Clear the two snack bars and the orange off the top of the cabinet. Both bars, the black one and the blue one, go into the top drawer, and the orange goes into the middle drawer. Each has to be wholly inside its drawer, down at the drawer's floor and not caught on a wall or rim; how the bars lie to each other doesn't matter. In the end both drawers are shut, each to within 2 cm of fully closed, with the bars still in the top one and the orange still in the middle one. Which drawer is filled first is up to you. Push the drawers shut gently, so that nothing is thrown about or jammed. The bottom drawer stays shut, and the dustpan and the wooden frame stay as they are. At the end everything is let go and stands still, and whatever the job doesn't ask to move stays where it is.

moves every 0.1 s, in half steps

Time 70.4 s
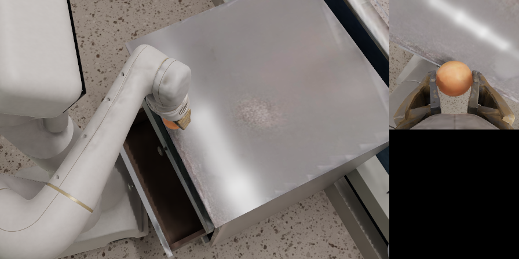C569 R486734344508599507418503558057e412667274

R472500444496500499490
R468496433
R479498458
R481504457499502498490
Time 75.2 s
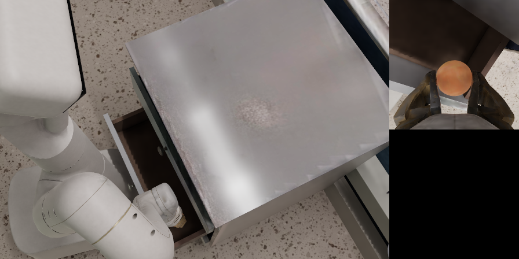C569 R484842298520598500420516558057e462685272

R510558529506500493490e532590423
R503572531509502496490
R497548524506502501490
R508542520506502501490e521568456
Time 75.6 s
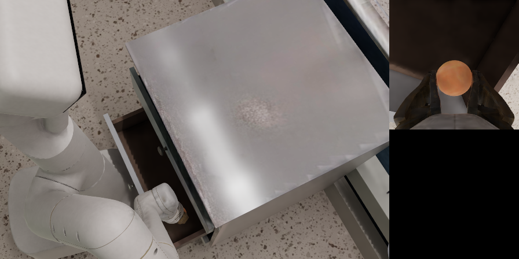C569 R486852303523597503420517558057e468700261

R528544523505500495490e518578449
R520548521507504497490
R509534516
R506528508
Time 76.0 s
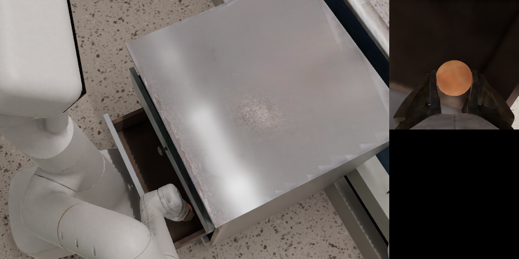C569 R490859307526596506421517559057e472712254

R507528506502500499490e506546475
R506526508e502546472
R499522504
R501516504
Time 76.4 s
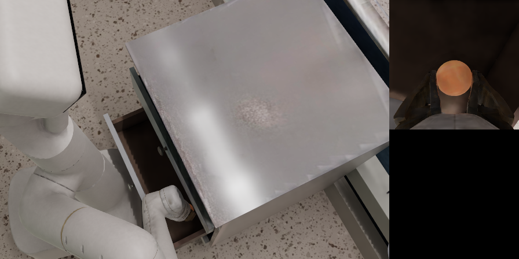C569 R492864307526596507421517559057e473718251

R501514502
R502514500
R500512502
R500512502
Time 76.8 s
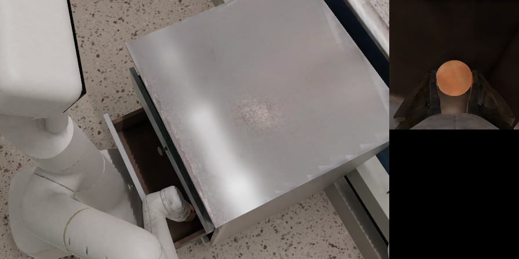C569 R492866308526596507421517559057e475721250

R501512502e499522487
R502510500e496520489
R500506502500502500522
R500502502500500500522
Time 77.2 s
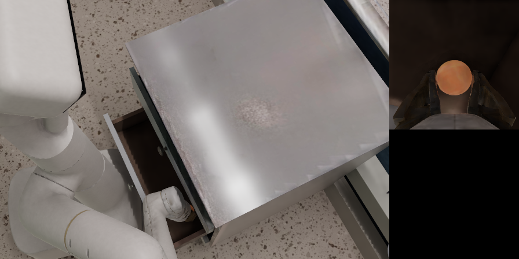C569 R492867307526596507421517559067e475724249

R500500502502500500518
hold
hold
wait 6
R485478494
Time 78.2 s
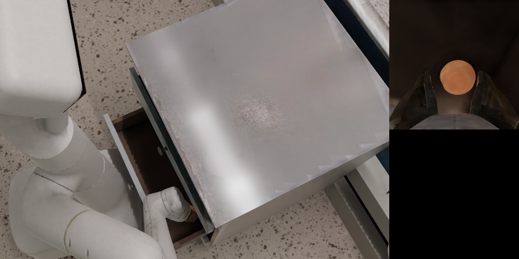C569 R491867308526596507421517559077e473722249

R470456487
R456430477
R449412472
R452398468501500494485
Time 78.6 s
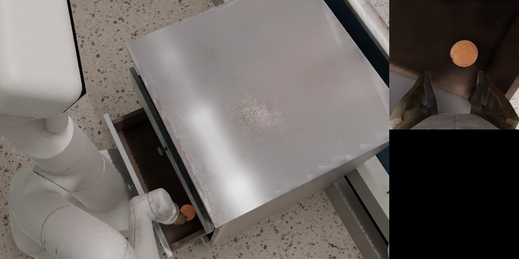C569 R481853304525596509421515560074e457706250

R458392470504500493485
R447404463506500491464
R440416457509500488471e313406537
R435458454507502489460e347454514
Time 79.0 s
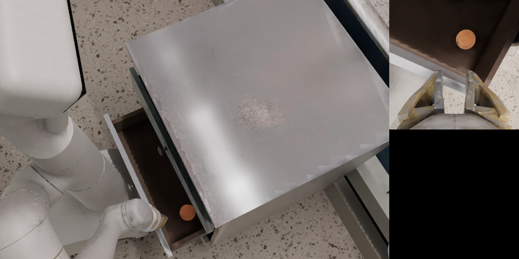C569 R469835297531594516421516560031e426685256

R438492457506504493473
R433508468507502497486
R454506477
R468532486507502497490
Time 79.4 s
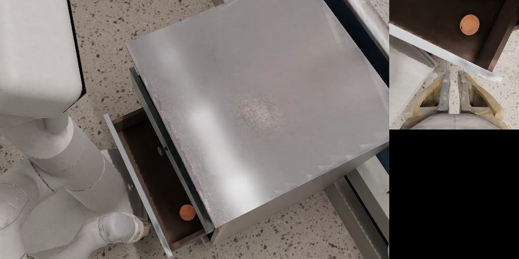C569 R459836291534592518422517561006e410685254

R479550491510500494490e475570431
R473556494511504498500
R480546497508504500500
R487526501
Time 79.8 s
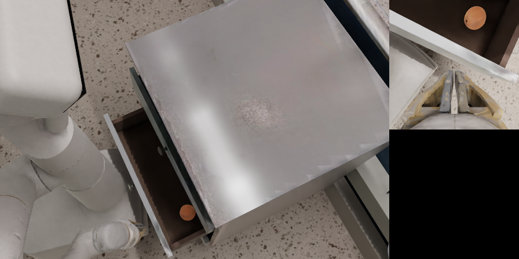C569 R455845290537590523423515562000e406697243

R497522503504500499500
R501524502
R499526504
R501520504504500501500
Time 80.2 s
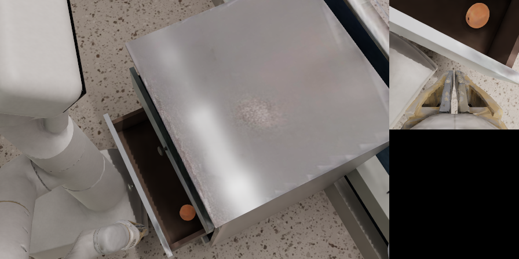C569 R456849290537590524423515562000e407703238

R501516504
R499514504e493522486
R499512504502500499500e493522486
R499512504
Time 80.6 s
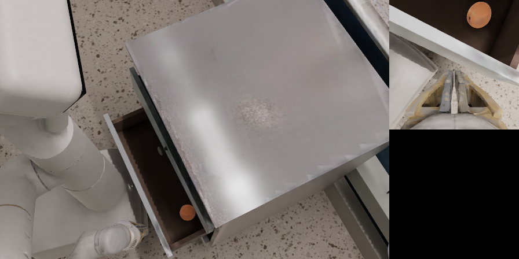C569 R456852290538589525423515562000e406706236

R499512504
R500510502
R500506502
hold
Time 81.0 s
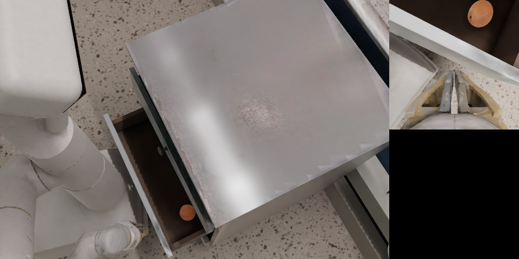C569 R456853290538589526423515563000e407708234

hold
hold
R509500506
R519500508
R522500511
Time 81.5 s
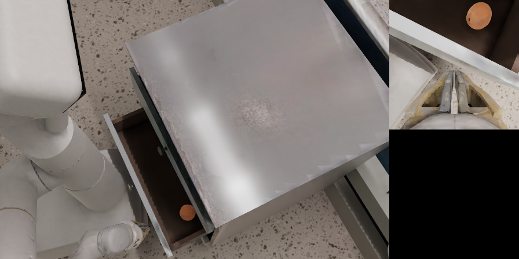C569 R458853291538589526423515562000e409709234

R520500513
R522500513
R524500514
R534500520
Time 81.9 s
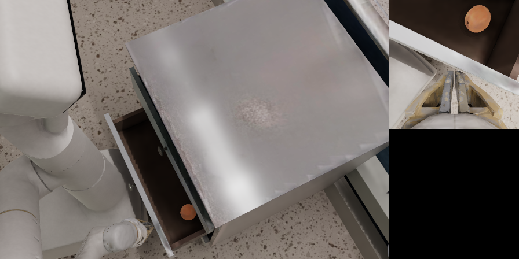C569 R461854293537589525424514563000e414710233

R547498525
R559496530
R564496533
R568496534
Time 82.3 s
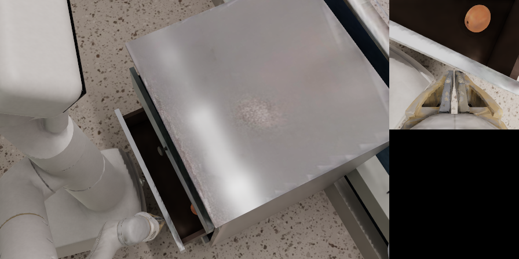C569 R472854298537589525423514563000e425713233

R569496537e556522499
R564496533e549522499
R555496529
R538498521
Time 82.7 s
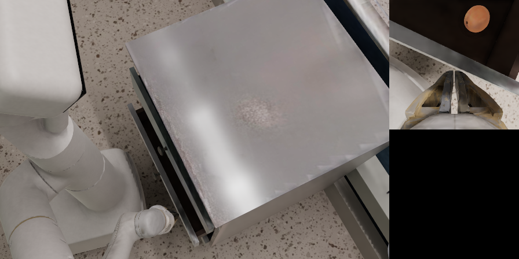C569 R483853303538589525424514563000e434716233

R530498519
R527498517
R527498517
R523498516
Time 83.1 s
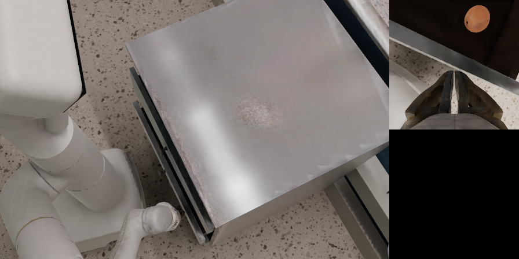C569 R488853305538589525423515563000e439718234

R520498513
R516498510
R514498509
R510498509
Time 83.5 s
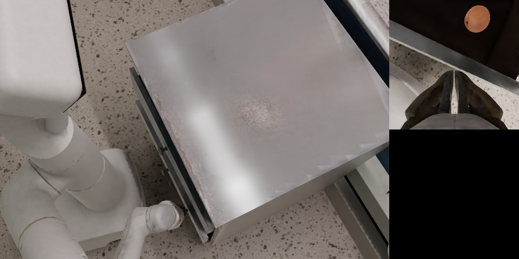C569 R490853306538589525423515563000e442718235

R510498509
R512498509
R512498509
R509498506
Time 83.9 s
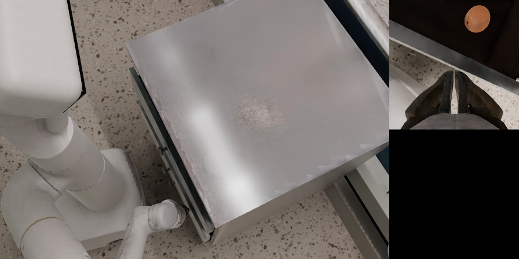C569 R492853307538589525423515563000e443719235

R505498505
R503498503
R503498503
R503498503
R503498503
R503498503
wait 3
R488482491500500500520
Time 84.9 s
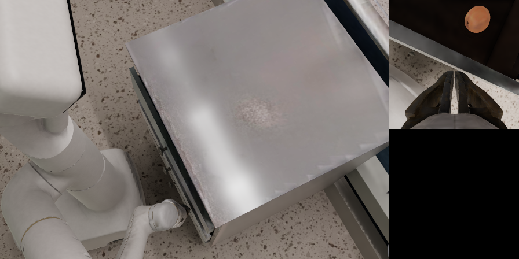C569 R492853308538589526423514563003e442717236

R473464482500500500520
R460448462498502500540
R451440454498502500532
R457444455496502499539
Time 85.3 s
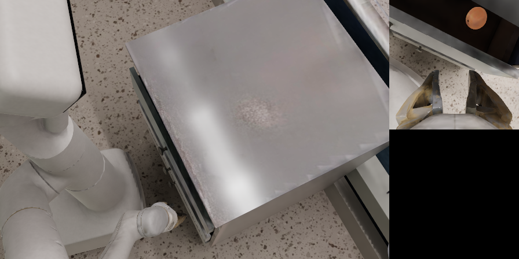C569 R484842303538588528423513563053e430704240

R464452459496502499524
R477476474496500499511
R490494483
R493502494
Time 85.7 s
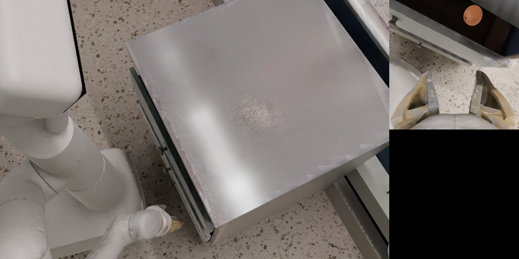C569 R482837300539588526423515562070e423695245

R493504494
R493504494
R493504494
R495502495
R497502495
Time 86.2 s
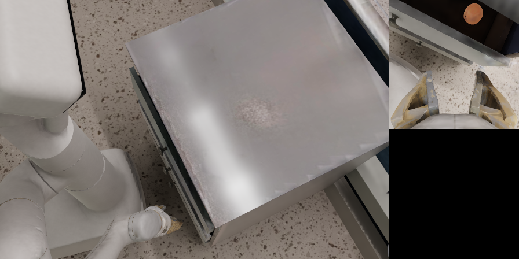C569 R481837299538589526423515562070e422695245

hold
hold
hold
hold
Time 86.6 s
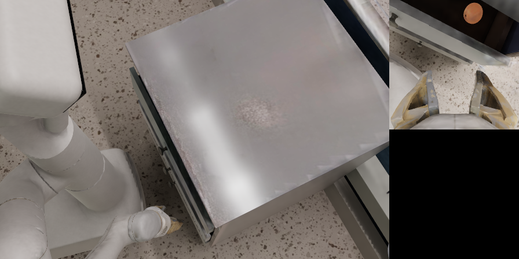C569 R481838299538589526423515563070e422695245

hold
hold
hold
hold
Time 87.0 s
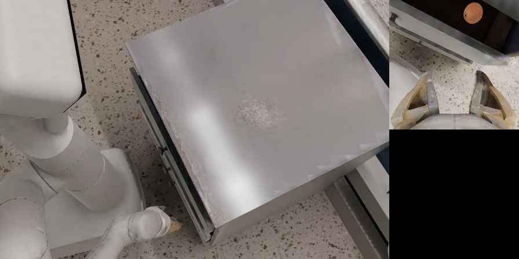C569 R481838299538589526423515563070e422695245

hold
hold
hold
hold
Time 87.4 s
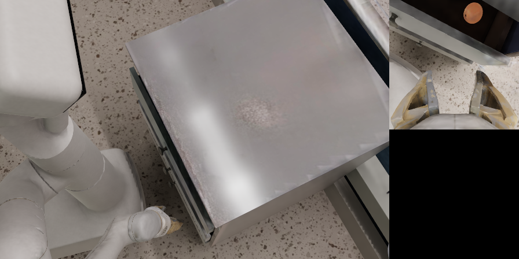C569 R481838299538589526423515563070e422695245

done
